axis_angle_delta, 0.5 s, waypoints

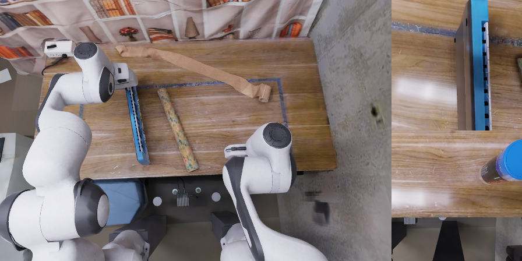R 331 -261 310, 0 -1 -100, -1 -100 1, 78. L 635 248 251, 2 0 -100, 14 -99 1, 78. Camera 199 -47 1152, 26 -2 -96, -6 -100 1

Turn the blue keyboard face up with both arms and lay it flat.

left position: 9.9 -0.7 -3.5; rotation: 0.50 0.52 0.70 2.8
